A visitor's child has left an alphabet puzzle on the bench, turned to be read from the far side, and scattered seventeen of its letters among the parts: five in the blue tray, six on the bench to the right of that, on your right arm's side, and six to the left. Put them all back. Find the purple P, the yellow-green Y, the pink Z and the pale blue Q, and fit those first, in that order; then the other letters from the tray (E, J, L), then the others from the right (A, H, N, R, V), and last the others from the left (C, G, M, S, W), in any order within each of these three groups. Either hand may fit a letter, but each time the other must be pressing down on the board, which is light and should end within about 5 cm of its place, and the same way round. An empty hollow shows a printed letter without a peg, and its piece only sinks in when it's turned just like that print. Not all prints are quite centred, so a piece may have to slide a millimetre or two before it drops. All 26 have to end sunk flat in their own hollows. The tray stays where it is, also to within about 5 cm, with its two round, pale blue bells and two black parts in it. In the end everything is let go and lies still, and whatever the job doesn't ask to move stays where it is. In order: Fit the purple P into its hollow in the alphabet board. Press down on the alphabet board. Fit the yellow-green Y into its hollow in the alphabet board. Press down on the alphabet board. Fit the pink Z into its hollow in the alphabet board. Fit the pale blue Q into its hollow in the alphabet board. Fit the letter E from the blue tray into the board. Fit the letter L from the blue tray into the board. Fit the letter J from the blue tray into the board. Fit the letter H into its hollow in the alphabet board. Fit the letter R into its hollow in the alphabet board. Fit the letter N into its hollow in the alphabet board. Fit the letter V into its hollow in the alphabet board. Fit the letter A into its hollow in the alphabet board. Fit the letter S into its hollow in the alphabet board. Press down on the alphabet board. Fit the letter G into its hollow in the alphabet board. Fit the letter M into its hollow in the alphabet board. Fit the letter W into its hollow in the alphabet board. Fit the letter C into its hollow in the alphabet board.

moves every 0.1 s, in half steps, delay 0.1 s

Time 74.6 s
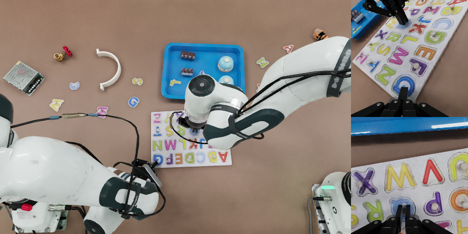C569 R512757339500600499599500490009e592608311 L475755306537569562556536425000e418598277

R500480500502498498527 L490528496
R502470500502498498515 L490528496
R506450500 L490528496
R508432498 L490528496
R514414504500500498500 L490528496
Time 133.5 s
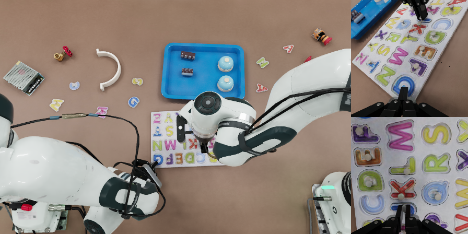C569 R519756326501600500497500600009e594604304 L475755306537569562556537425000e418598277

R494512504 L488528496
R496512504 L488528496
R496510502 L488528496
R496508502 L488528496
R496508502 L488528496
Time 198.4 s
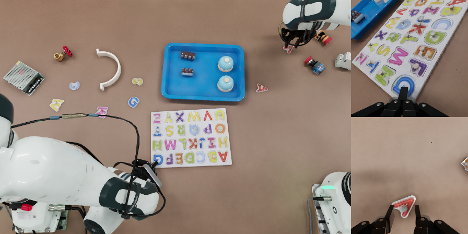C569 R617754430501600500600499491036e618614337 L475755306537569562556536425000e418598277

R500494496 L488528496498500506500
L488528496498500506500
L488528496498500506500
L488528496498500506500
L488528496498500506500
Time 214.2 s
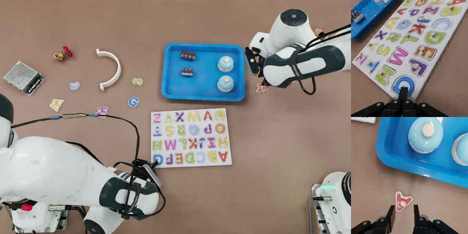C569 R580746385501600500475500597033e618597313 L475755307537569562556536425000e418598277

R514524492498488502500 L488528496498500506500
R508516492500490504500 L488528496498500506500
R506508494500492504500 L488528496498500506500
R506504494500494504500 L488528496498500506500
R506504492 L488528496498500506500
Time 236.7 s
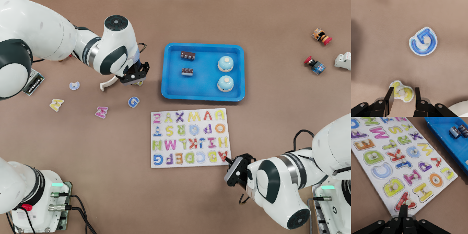C569 R541752309466573559554464576000e603595286 L452756392500600499404499472036e405605327

R498516504 L506506508
R498518502 L506500508
R496518502 L506496508
R494516502 L502498504
R494512502
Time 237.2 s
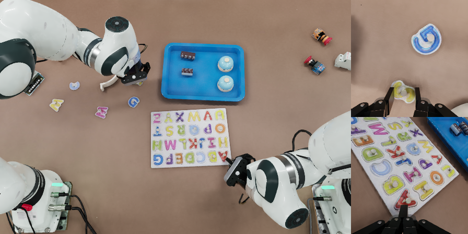C569 R542754309468574559554463576000e602596287 L453757393500600500404500472036e405606328

R492510502
R492506504 L498500496500500500464
R492504504 L498500498500500500464
R492504504502498506500 L498498498500500500466
R494504504502498506500 L498498498500500500483
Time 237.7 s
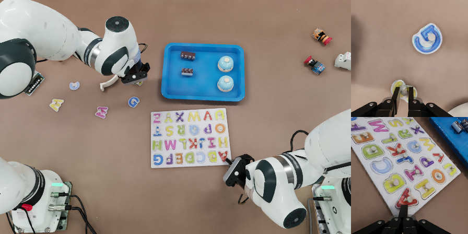C569 R542755309468575559553463576000e600596287 L453757393500600500404500472009e405606328

R494504502 L500474496500482500492
R496506500 L500450494500466500492
R496504500 L508424482500452500492
R496504500 L513404470500444500492
R496504500 L525404448500442500492
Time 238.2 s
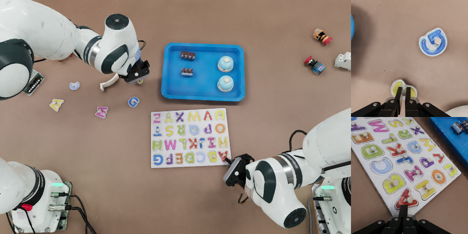C569 R542756309467574559553463576000e599597287 L455752393500600500411500455009e405604325

R496504500 L531414427500440500492
R496504498 L532436409500440500492
R496504498 L530454401500440500492
R498506498 L530468399500440500492
R498506498 L528476402500440500492
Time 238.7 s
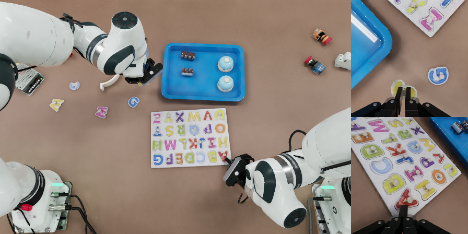C569 R541756309467574559553463576000e599597287 L464741381500600500432500426009e404598315

R498508498 L528480404500440500492
R498510498 L530482407500440500492
R500512496 L530484409502440500492
R500514496 L530484409502440500492
R502516496 L531484411502440500492
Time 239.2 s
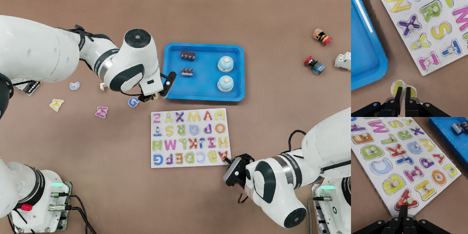C569 R541756310467574559554463576000e599597287 L473741364500600499463499407009e405596309

R502518494 L531484411504442500492
R504522494 L531484413504442500492
R506526494 L533486413504442500492
R506526492 L531492415504442500492
R506526492 L531500417504442500492
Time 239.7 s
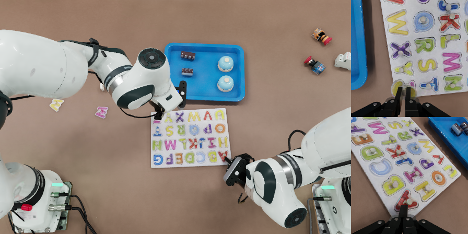C569 R541756310466573559554463576000e599597287 L482741348500600498499498400009e408596304

R506526492 L517498444504460500492
R506524492 L511516460504462498492
R506524492 L506532474504464498492
R506524492 L504542478504464498492
R506524492 L504548484504464500492
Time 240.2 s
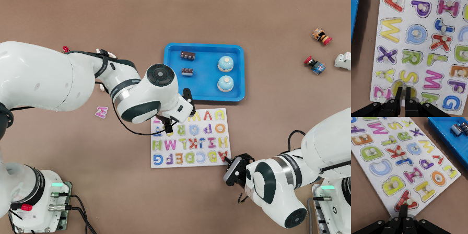C569 R541756310466573560554463576000e599597287 L486743339500600498524498403009e410596302

R506524492 L504546488504466500492
R508524492 L502540494504468500492
R506524492 L502530500504472498492
R506524492 L502522504504478498492
R506524492 L504518504504480498492
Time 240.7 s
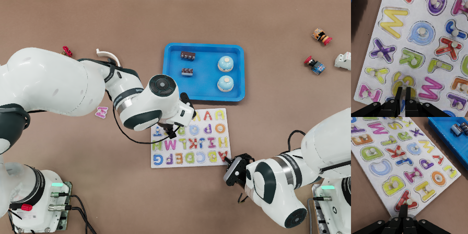C569 R541756310466573560554463576000e599597287 L486751337499600499540499408009e415599303

R506524492 L504516504504480498492
R506524492 L506518502502478498492
R506524492 L506516502502482498492
R506524492 L506512502502486498492
R506524492 L508508502502490498492
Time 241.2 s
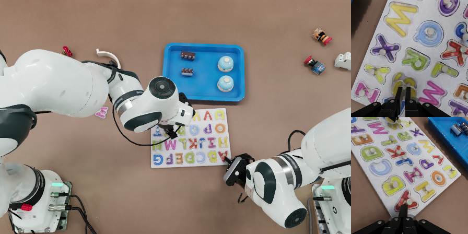C569 R541756310466573560554463576000e599597287 L486754337499600499548500412009e417600303

R506524492 L508504502502492498492
R506524492 L508500502504494498492
R506524492 L508500502504494498492
R506524492 L508500502504494498492
R506524492 L506502502
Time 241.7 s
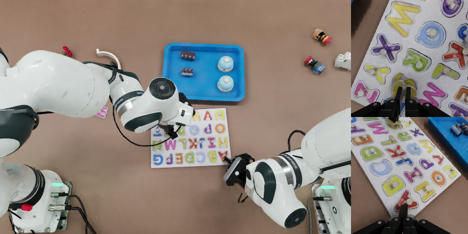C569 R541756310466573560554463576000e599597287 L486754337499600500550500413009e417601303

R506524492 L504502502
R506524492
R506524492
R506524492
R506524492
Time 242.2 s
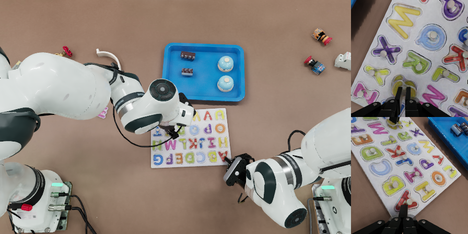C569 R541756310466573560554463576000e599597287 L487754337500600501551501414009e418601302

R508524492
R508524492
R506524492 L500502500
R506524492 L502506502498502500492
R508524492 L502508502
R508524492 L504510502
R506524492 L504510502
R506524492 L504508502
R506524492 L504508502
R508524492 L504506502
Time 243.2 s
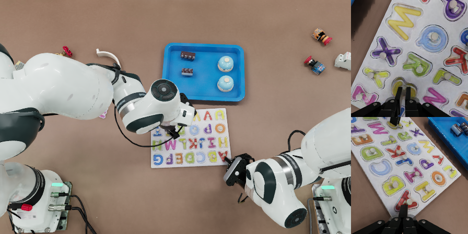C569 R541756310466573560554463576000e599597287 L487756337499600501551501414009e419602303

R506524492 L504506502
R506524492 L504506502
R508524492 L504508502
R506524492 L504508502
R508524492 L504508502
